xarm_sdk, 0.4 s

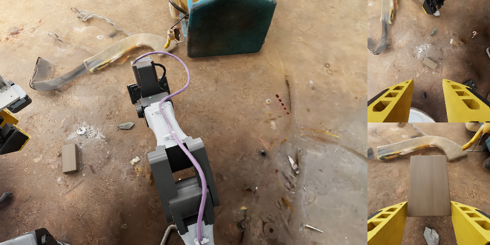R 530 129 58, 64 38 -67, 53 -85 2, 69. L 234 302 245, 35 -21 -91, -49 -87 1, 48. Camera 101 -106 744, 43 12 -89, 26 -97 0
right.set_servo_cartesian([530.4, 129.3, 57.6, 178.4, -47.9, 33.2])
right.set_gripper_position(634)
left.set_servo_cartesian([234.0, 302.1, 244.6, 179.3, -24.4, -29.3])
left.set_gripper_position(438)

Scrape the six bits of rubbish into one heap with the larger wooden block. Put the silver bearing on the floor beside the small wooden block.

right.set_servo_cartesian([526.8, 125.8, 38.9, 178.4, -48.1, 32.0])
right.set_gripper_position(255)
left.set_gripper_position(443)
